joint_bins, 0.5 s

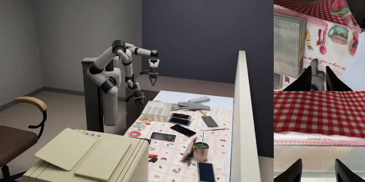R joints -138 19 -120 -138 10 20 -31, 272 -16 49, 36 -8 -93, 22 98 0, 41. L joints -80 77 -64 -115 -9 -65 -66, 354 165 169, -2 -21 -98, 8 97 -21, 17. Torso joints 520. Base. Camera 269 -1808 829, -2 94 -34, 100 2 0

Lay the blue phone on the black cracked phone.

117 185 133 185 121 12 87 255 128 128 128 128 128 128 128 52 128 128 128 128
